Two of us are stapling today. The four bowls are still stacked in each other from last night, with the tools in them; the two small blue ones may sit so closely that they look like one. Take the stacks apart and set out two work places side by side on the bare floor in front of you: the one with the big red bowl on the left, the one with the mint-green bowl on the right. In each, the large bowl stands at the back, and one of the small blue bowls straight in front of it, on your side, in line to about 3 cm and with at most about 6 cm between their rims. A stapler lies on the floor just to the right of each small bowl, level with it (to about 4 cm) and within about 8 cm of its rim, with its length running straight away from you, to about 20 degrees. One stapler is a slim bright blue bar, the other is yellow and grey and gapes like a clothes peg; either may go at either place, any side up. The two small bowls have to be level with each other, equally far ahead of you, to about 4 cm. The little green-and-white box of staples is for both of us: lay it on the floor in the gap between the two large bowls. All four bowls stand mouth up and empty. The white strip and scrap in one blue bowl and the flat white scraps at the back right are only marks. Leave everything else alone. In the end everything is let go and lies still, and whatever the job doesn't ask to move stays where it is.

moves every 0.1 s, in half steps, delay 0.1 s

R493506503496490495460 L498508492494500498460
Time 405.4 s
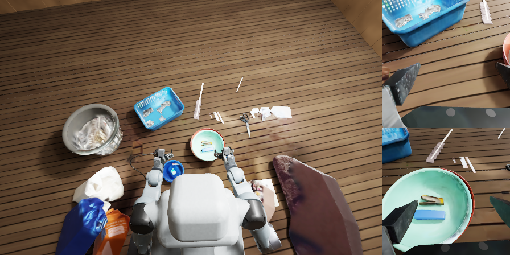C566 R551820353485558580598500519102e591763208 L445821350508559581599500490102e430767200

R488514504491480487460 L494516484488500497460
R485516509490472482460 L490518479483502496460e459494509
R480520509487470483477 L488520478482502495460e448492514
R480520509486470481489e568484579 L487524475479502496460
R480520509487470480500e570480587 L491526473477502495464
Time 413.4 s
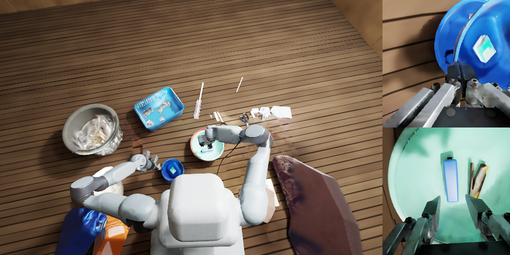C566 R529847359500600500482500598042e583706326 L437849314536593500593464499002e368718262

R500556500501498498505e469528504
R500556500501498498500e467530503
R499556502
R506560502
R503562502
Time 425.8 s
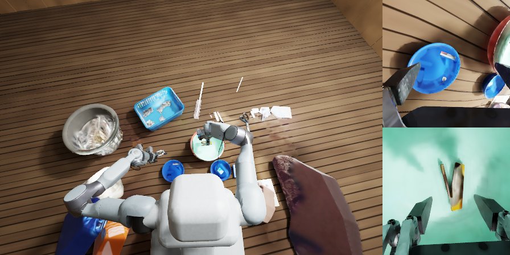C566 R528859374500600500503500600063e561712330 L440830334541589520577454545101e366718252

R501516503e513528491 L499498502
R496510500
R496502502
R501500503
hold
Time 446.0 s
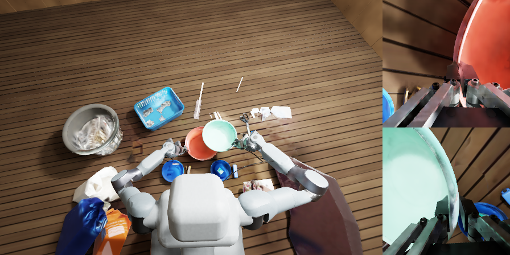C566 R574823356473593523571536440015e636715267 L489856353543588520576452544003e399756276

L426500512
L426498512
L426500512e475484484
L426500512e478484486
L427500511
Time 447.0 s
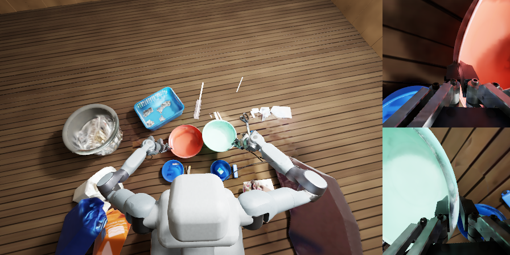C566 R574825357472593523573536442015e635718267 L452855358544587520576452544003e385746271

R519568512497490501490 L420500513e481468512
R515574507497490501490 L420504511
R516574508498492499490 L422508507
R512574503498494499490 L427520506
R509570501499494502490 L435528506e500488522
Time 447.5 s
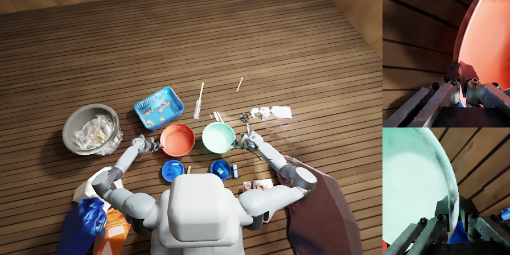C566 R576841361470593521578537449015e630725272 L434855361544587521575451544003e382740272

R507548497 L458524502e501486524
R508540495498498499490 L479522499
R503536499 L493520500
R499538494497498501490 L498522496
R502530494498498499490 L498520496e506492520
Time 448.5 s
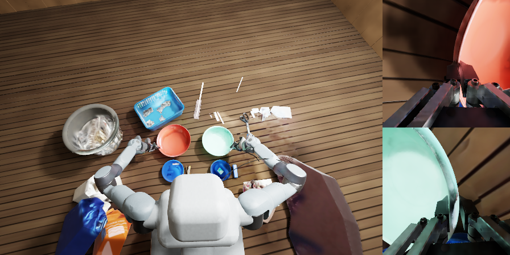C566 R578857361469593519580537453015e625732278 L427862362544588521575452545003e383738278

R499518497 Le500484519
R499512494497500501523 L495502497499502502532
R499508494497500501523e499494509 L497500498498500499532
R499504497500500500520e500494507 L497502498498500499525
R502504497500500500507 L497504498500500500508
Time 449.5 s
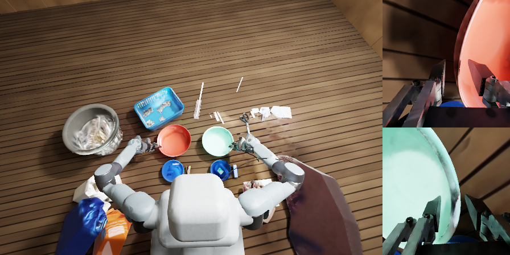C566 R577859361468593519580537453037e624732279 L427862362544587520575452545033e383736280

hold
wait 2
R510466492501498498500 L485472493
R521432485 L473446487
R512438481505486496515 L465430485501500503540
R488464478506474494515 L476428485500500500540
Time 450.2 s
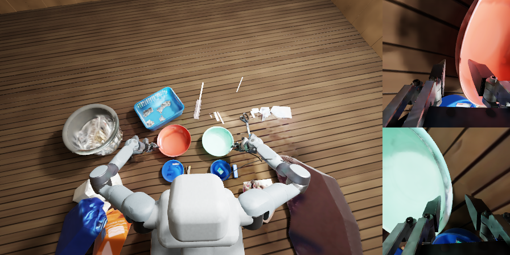C566 R582852358470593519582536454039e628727276 L423856360544588520575452545038e379731277

R477484469503474495511 L488434485501502498540
R478494467504476493500 L488436481501500498539e468448475
R476502466505474492500 L494434475500500500528e469444471
R470506465504474493500e503484507 L494438472501502503516
R471508463504476493500e502484508 L499438471500502500505
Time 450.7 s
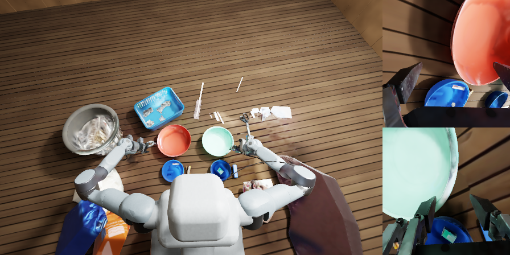C566 R578850351472595517592531475052e631723274 L419840355544588520575452546099e370719269

R476510463505474492500 L500434469
R473510464504474493500 L497436475
R469514459504470493500 L500436478
R464518451505466492500 L499438476
R458520443506464490500 L500460486
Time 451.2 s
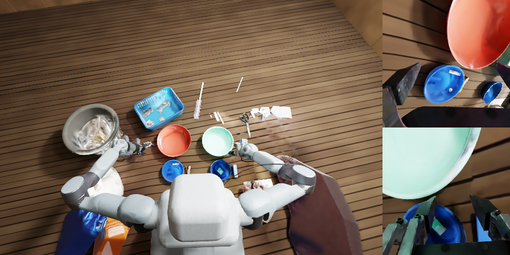C566 R573853342476596515597524499052e631722275 L418825348544588520575452546101e365710260

R455520441506462490500 L502484497
R455520441506462490500e493500515
R458520443506464490500e493500519
R457518444506462490500
R459516448506464490500
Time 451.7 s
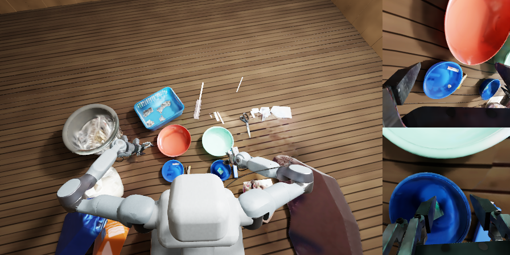C566 R565857330481597515595514529052e630722276 L418822346544587520575452545101e364707258

R472510466503478495500 Le500488504
R475510468500482496500 Le498486506
R480512471504480493500
R474512467503480495500
R479510470500484496500e490500520
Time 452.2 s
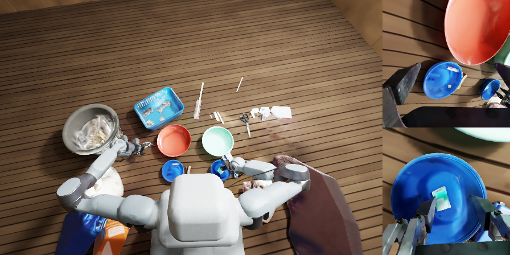C566 R558860322485598516586505551052e628724278 L418821347544588520575452545101e364706258

R483506478500486496500e491496522
R485504486502488497500
R489504488503490499500
R489504488501490498500
R489504484501490498500
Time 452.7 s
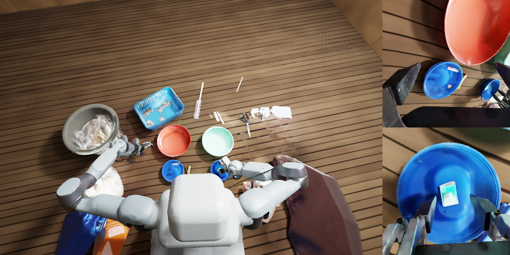C566 R556862318486598516581502559052e627725281 L418821347544588520575452545101e364706259

R488504485501490498500
R492504490e494496517
R494502494e494496517
hold
hold
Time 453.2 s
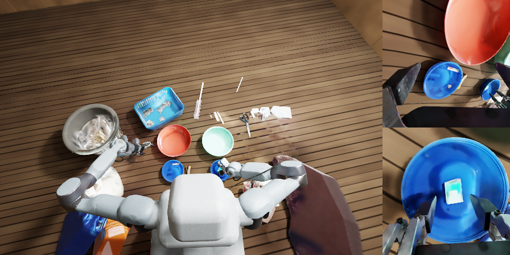C566 R555863315487598515578500563052e626725283 L418821347544588520575452545101e364705259

hold
hold
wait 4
R502518501500498500500
R503536502500494500500
R509552501501492498500
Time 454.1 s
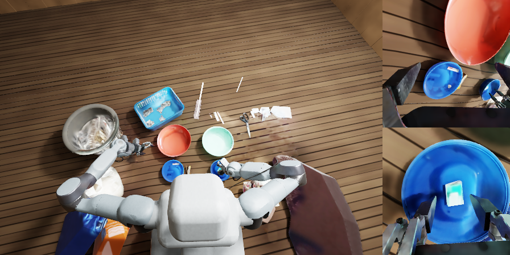C566 R554863315486598516577501564052e625725284 L418821347544588520575452545101e364705259

R512556500499494497500
R509550496
R508542498
R507526497500500500460
R505512496500498500460
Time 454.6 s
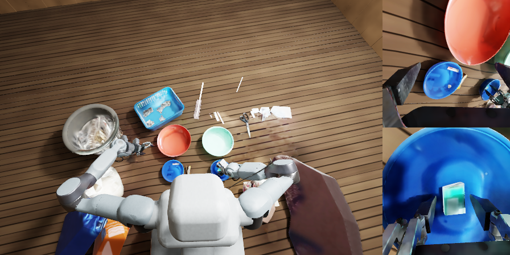C566 R554875316486598515574500567047e620731287 L418821347544588520575452545101e364705259

R504504498498498499460
R505502496498500499469
R505502496498500499469
R505502496500500500469
R504480498
R504458498
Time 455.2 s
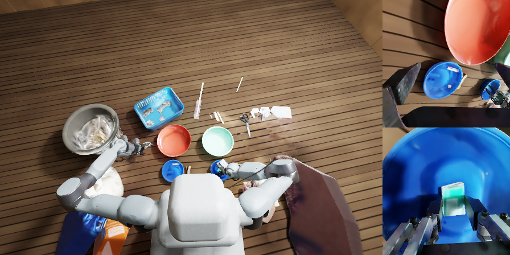C566 R554876316486598515574500567032e620731287 L418821347544588520575452545101e364705259

R498432503
R492418505
R490426508
R490438508
R493464507
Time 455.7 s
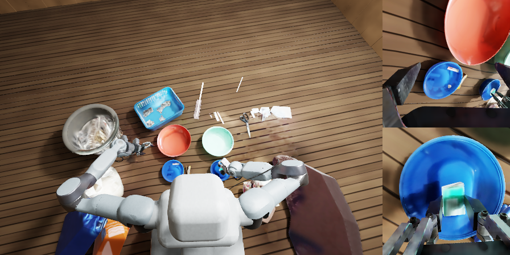C566 R556861315487598515574500567032e626723284 L418821347544588520575452545101e364705259

R496484507e500488507
R497494505e498494511
R497496505
R495498504
R495498504
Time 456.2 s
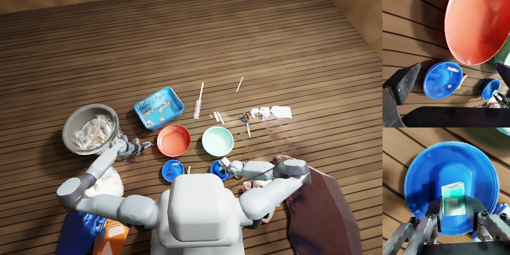C566 R556858315486598515574500567032e627720284 L418821347544588520575452545101e364705259

R498498503
R498498503
R498498503
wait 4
R484490514500496500490
R470482526500490500490
R456474539500484500490
R454472539500482500490
R452472545502482501490e469480556
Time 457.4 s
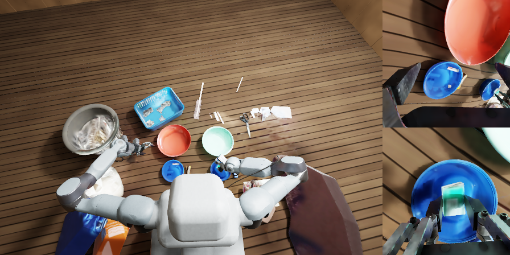C566 R549854320485598513568500573032e624720289 L418821347544588520575452545101e364705259

R456474548500484500490e465474563
R461478546499482497490
R461480546501482498490
R460484548500484500490
R461488551500484500490e448468564
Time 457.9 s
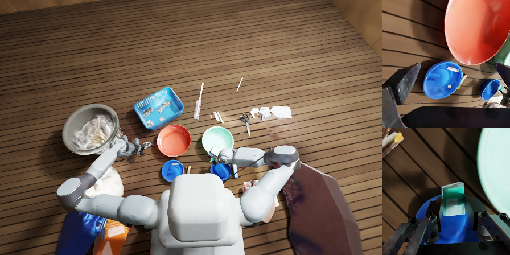C566 R536848331482598511556501583032e616716302 L418821347544588520575452545101e364705259

R461490558501484498490e440462569
R466492557502484497490
R469496556501486498490
R469500556501486498490e437472550
R470502559499486497490e428468554
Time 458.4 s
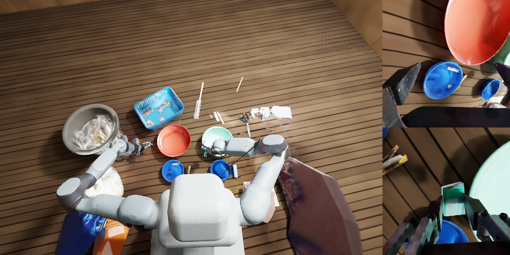C566 R524845344480598509544501590032e603710315 L418821347544588520575452545101e364705259

R470500562500484496490
R473502566502486497490
R470502562501486498490
R470504562501486498490e426480534
R469504563501486498490e421482531
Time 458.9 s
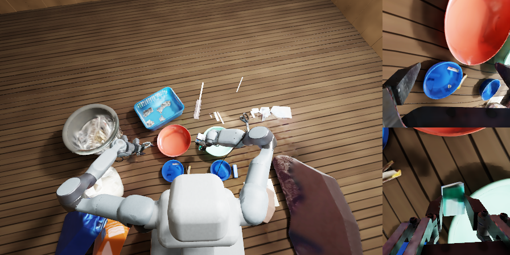C566 R514845358480598505531501595032e586707325 L418821347544588520575452545101e364705259

R474512564502486497490
R476524563502488497490
R480540551501490498490
R484552544501492498490
R496564533
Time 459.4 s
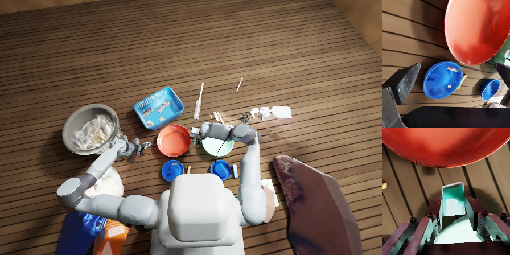C566 R504849371479598504519501598032e569710329 L418821347544588520575452545101e364705259

R500570526
R506574516
R509568513e477574476
R510546506e491556480
R504538505
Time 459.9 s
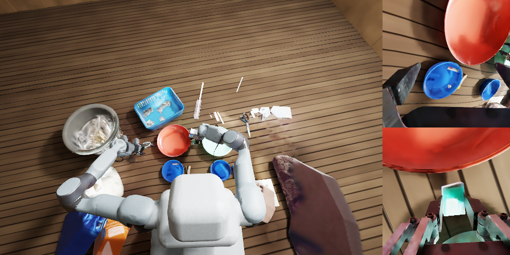C566 R503865375480598504518500598032e559724326 L418821347544588520575452545101e364705259

R501534506
R503534502
R508530503
R509524501e494532484
R507520500e498530485
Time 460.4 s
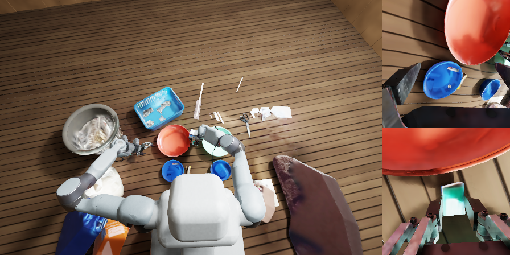C566 R502872377480598504518500598032e555732323 L418821347544588520575452545101e364705259

R504518498
R507518500
R504518498
R504516498
R506512499500498500522
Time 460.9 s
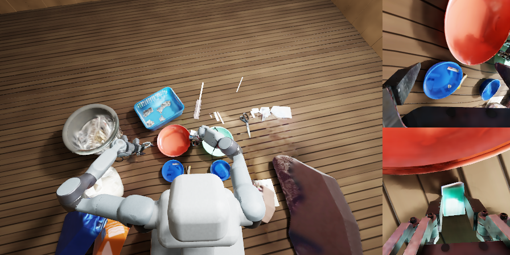C566 R502875377479598504519500598032e553737320 L418821347544588520575452545101e364705259

R507506497498498499522
R508504498499500497520
R507504497499500497507
R505504496
R505504496
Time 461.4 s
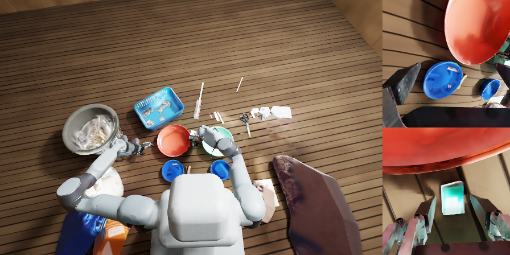C566 R502876377479598504518500598052e552738319 L418821347544588520575452545101e364705259

R504504498
R504502498
hold
hold
hold
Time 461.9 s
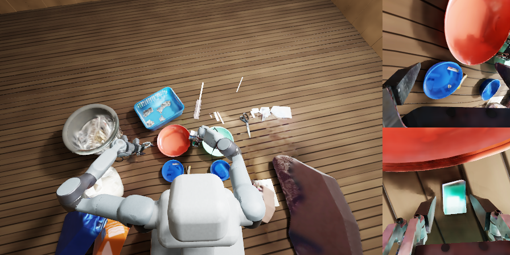C566 R503876376480598503518501598052e552737320 L418821347544588520575452545101e364705259

hold
R503466502
R506430502
R499394502
R490384494
R494382484500502504500e590422515
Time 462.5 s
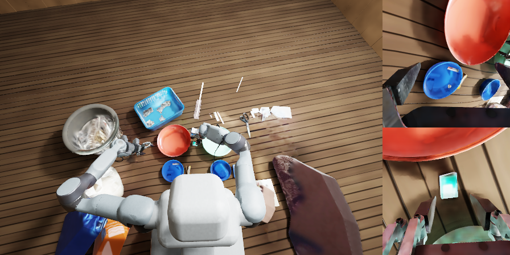C566 R506863377482598504519500598052e564726325 L418821347544588520575452545101e364705259

R506386480501506506500e596428502
R518398469502514508540
R526408459502518508540
R532430454501518510538
R531442455502518511520e577452473
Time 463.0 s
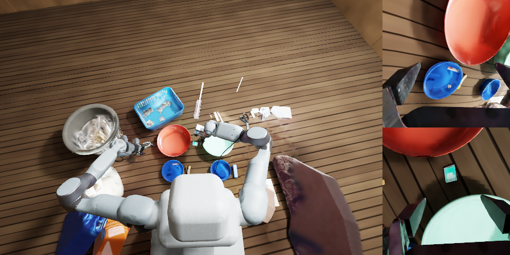C566 R514838372479597508531499595087e588710323 L418821347544588520575452545101e364705259

R532452457502520508509e564450474
R538456458502518504500
R538458458501520506500
R536456459502520508500
R535454463504520509500e555456462
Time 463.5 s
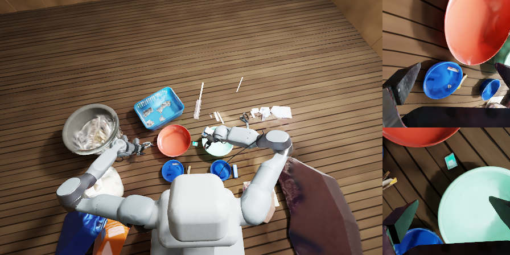C566 R525827362476596515548499587100e606701314 L418821347544588520575452545101e364705259

R535456463503520507500e547448463
R536462466502516504500
R529468469501516506500
R512482481501508506500e518478483
R497492493e499482502
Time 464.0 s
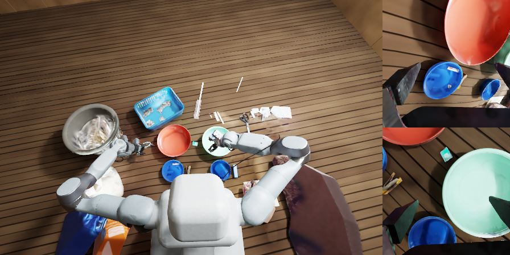C566 R534819355474594521562500579100e618694305 L418821347544588520575452545101e364705259

R496496500
R497498498
R497498498
hold
hold
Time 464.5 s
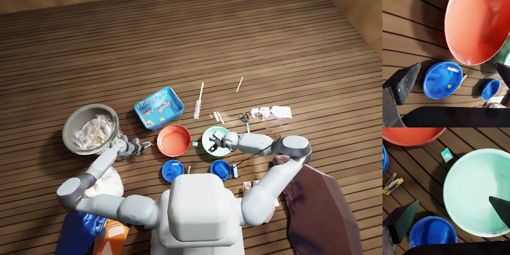C566 R534818354473594521562500579100e618692305 L418821347544588520575452545101e364705259

hold
hold
hold
hold
hold
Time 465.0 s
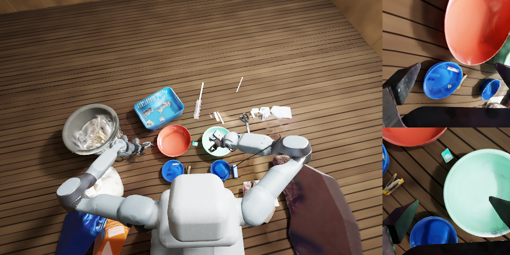C566 R533818354473594521562500579100e618692305 L418821347544588520575452545101e364705259

hold
hold
hold
hold
hold
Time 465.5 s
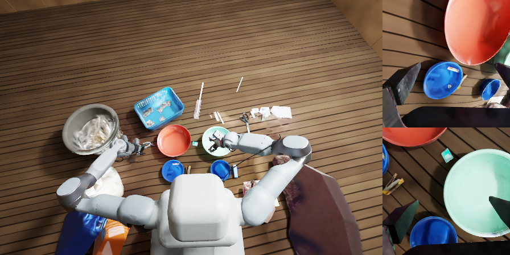C566 R533818354473594521562500579100e618692305 L418821347544588520575452545101e364705259

done
